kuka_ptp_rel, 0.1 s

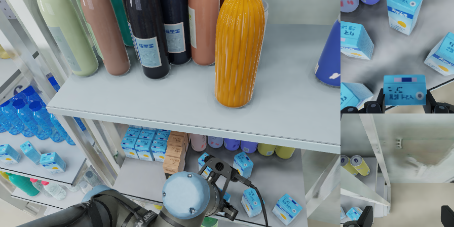R joints -74 -54 -112 -77 83 14, 377 -347 418, 48 -2 -88, -1 -100 2, 88. L joints -106 -82 -148 -17 88 6, 332 29 84, 37 -17 -91, -41 -91 1, 50. Camera 72 10 757, 61 26 -75, 25 -96 -12

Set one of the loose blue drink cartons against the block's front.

L: PTP_REL {A1 0.11, A2 2.58, A3 -1.79, A4 -0.74, A5 0.12, A6 -0.25}
L: GRIP(9.4)
